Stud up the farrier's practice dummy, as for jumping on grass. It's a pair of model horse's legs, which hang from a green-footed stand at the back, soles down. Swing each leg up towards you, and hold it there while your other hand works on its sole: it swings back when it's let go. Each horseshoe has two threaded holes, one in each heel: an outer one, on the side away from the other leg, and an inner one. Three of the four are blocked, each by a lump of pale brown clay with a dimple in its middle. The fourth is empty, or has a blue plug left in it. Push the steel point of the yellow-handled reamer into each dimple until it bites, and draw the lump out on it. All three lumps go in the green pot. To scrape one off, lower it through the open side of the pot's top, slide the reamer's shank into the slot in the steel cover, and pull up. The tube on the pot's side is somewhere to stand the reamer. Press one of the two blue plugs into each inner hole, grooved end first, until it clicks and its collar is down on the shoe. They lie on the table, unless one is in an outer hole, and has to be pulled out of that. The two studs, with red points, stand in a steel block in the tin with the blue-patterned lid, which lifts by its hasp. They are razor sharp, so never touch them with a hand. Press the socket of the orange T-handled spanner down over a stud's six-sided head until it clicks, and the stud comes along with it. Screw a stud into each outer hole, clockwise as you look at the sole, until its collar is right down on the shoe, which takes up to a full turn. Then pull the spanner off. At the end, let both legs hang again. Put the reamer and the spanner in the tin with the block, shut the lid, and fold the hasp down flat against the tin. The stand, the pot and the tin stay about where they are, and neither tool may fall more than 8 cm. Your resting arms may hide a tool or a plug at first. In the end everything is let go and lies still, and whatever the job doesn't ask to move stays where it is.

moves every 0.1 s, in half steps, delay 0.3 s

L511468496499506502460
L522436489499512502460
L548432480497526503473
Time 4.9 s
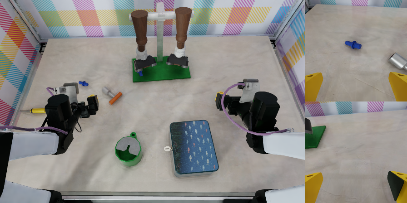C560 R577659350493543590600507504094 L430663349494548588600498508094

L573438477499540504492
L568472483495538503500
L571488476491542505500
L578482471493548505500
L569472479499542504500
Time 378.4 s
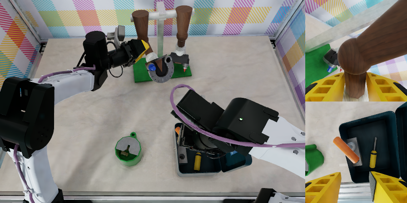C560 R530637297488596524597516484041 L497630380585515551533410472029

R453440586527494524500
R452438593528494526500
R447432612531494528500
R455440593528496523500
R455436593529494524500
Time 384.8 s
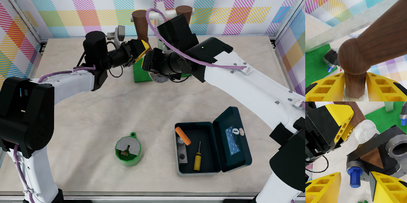C560 R501625353453574548585552503041 L497630380585515551533410472029

R498500499499500502460
R498500499499500502460
R498500499499500502482
R498500499500500500488
R498500499500500500488
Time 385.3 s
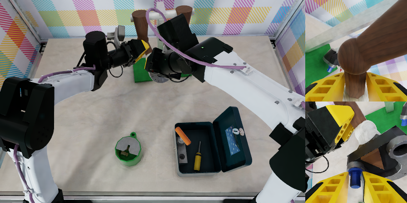C560 R501625354453574548585552503016 L497630380585515551533410472029

R498500499500500500488
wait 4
R498496496499498502490
R498490490
R497486487497496503490
R497482482
R499478476499496504490
R502474473499496504490
R505470468499496504490
R508466462499496504490
R514464457
R521464455497498503490
R521464455
R521470458499500502490
R521476458
R524474458
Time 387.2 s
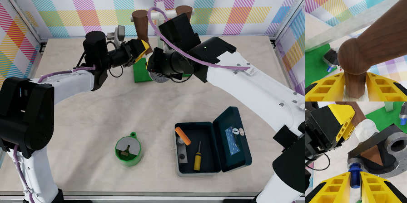C560 R502623352453574548585553503013 L497630380585516551533409473029

R524476458500502500490
R519484464
R517490467
R513496472
R513498472
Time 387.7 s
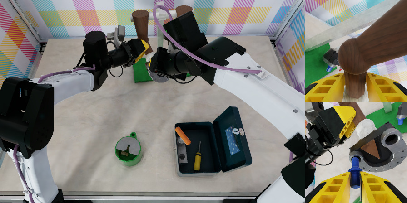C560 R504620349452573549584553504013 L497630380585516551532409474029

R513498472
R513498472
R513498472
R510498475
R508498484
R505502491
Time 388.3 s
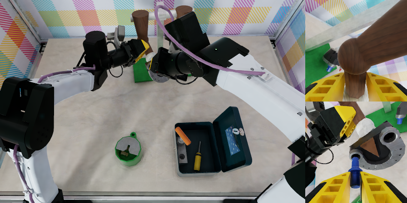C560 R505619348452573549584554504013 L497630380585516551532409474029

R504508495
R505508497
R504508498
R504508498
R504508498
R504508498
R504508498
R504508498
R503506497
R501504498
hold
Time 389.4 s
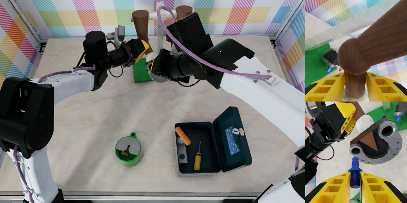C560 R505618346452573549584554504013 L497630380585516551532409474029

hold
R521500509
R542500521498500499490
R554498526
R561494529
R549492522500496500490
R528490510500492500490
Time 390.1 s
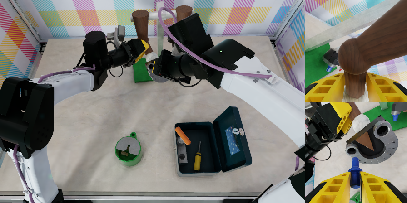C560 R508619346453574548585552502013 L497630380585516551532409474029

R519488508502492501490
R517488511502492501490
R519486515503494503490
R519486518503494503490
R513484516502494504490
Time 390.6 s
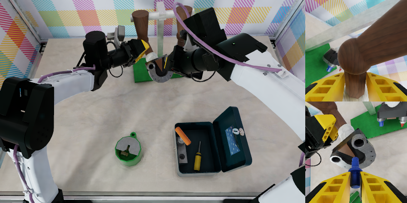C560 R516621350456576548586551500013 L497630380585516551532409474029

R505488517502494504490
R496490520503494505490
R494492523505496504490
R494492523505496504490
R495492525505496504490
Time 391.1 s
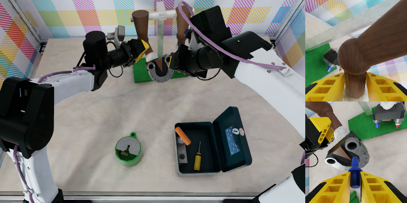C560 R519621351456576547586550499013 L497630380585516551532409474029

R495492525505496504490
R495492525505496504490
R495492525505496504490
R495492525505496504490
R495494522
R496502515
R495502509
R495500506
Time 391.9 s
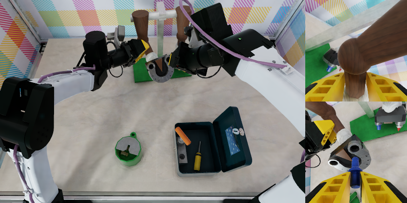C560 R519620352455575548586551501013 L497630380585516551532409474029

R495500506
R496500507
R496500507
R496500507
R496498507
R496500507
R498498506
R498498506
R498498506
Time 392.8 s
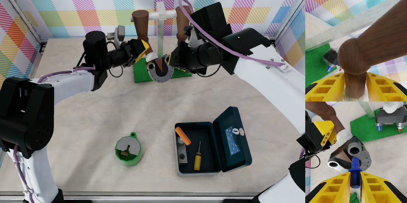C560 R519620353454575547586551501013 L497630380585516551532409474029

R498498506
R498498506
R498498506
R498498506
R499498504
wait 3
R498500506
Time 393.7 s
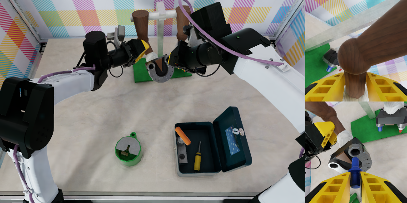C560 R518620354454575547586552502013 L497630380585516551532409474029

R497504510
R496508515
R496510515
R494510513
R493510512
R494508511
R494508511
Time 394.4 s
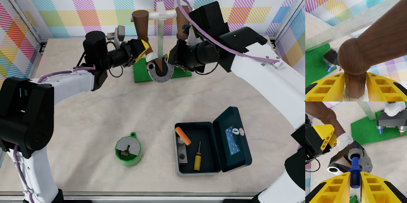C560 R518621356454575547586552502013 L497630380585516551532409474029

R493508512
R494508511
R495506506
hold
hold
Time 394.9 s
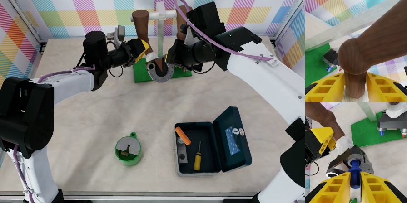C560 R516623358454575547585552502013 L497630380585516551532409474029

hold
R495506506
R493512512
R493518515500502497490
R495520516
R497522516
R497524516501504496490
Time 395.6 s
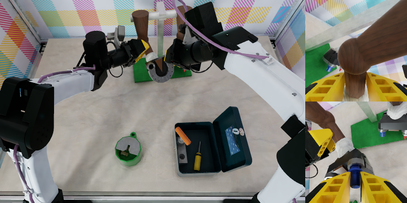C560 R516624360454575547585552502013 L497630380585516551533409474029

R499530520501504496490
R498534524501504496490
R498542527
R502546530504502498490
R502548530
R498548527505506497490
R497546526506510492490
R494544529504512493490
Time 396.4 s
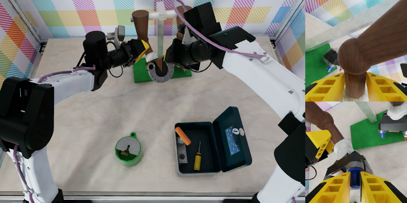C560 R516625361453575547585552502013 L497630380584516551533409473029

R493540533500512490490
R496540536499508492490
R501540537499504494490
R499542533504506495490
R496544530508508496490
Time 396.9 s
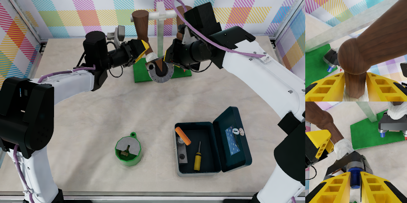C560 R516625361453576546586552502013 L497630380584516551533410473029

R496544530508508496490
R497544532508508496490
R497542532507508495490
R496542530507508495490
R497542532507508495490
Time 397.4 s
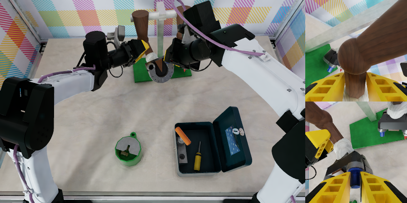C560 R516625361454576545586551501013 L497630380584516551533410473029

R497542532507508495490
R497542532507508495490
R497542532507508495490
R499532523505506497490
R499522514503504497490
R501514508
R503504500501502498490
R502504501501502498527
R502506501501502498527
R502506501501502498520
R504508498
R505510497
R505510497
R505512497
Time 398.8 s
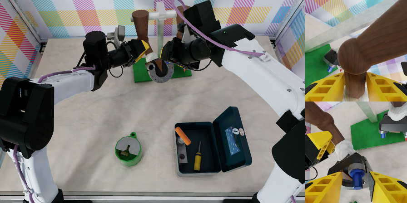C560 R515625362453575546585552502038 L497630380584516551533410473029

R505512497
R515496481
R525480469
R534466455
R542452442
R538458444
R531474453495502496500
R523500462492500494500
R521514468489500494500
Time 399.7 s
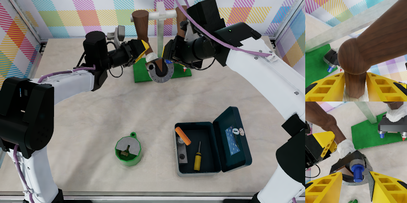C560 R517620360453574548585552502038 L497630380584516551533410473029

R520514470489500494500
R518512471491502495500
R516512471491502495500
R514512470491500495500
R516510471491500495500
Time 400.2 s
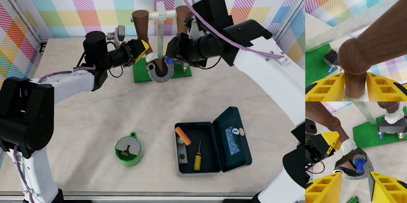C560 R519617358453573549585552503038 L497630380584516551533410473029

R516512471491500495500
R514510470491500495500
R516510471491500495500
R516510471491502495500
R514510473491502495500
R514510473493502496500
R514510473493500496500
R514510473493500496500
R514510473493502496500
R514510473493502496500
R514510473493502496500
R514510473493500496500
R514510473493502496500
R512504476494502495500
R511498478
R512496479
R511496480
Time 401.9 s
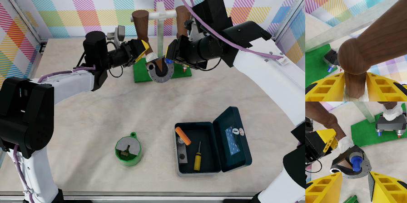C560 R519619357454575547586552502038 L497630380584516551533410473029

R511494480
R511494480
R510494482
R513490465499496494540
R519486448502490488540
R515494437502476478536
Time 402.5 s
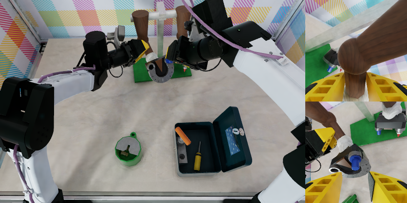C560 R519619357454576547586551502038 L497630380584516551533410473029

R508504434504466473517
R502520437504460467508
R496528435505456463500
R496530432505454463500
R499532432503452461500
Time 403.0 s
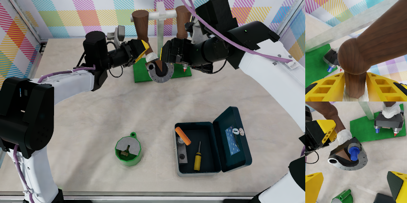C560 R521618352455577545588545512093 L497630380584516551533410473029

R505530434505452463500
R508528434505452463500
R508528434505452463500
R509526432505450463500
R512524432504450464500
